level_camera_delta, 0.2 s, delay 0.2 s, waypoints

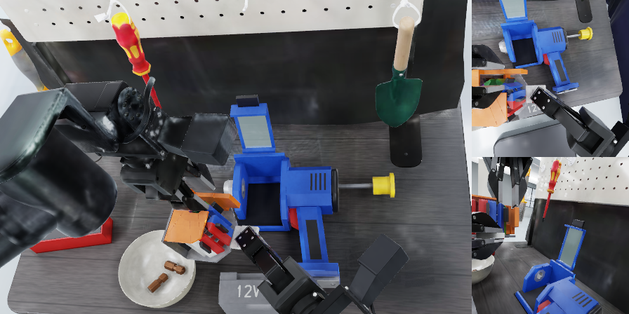R -115 693 292, -57 18 80, 27 96 -2, 7. L -175 640 342, 27 96 -2, -27 6 -96, 22. Camera 856, -16 84 52, 98 19 0

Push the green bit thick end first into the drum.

R500499500500500501493 L507481501500500499501
